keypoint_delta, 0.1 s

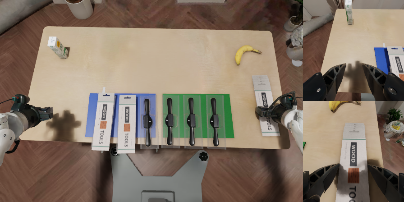R 506 837 218, 1 87 50, 100 -3 2, 73. L -427 714 187, 1 86 50, 100 0 -1, 42. Camera 854, -1 96 29, 100 1 0

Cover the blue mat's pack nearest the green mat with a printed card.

R500488500506500500493500499 L500500500504500500495500500
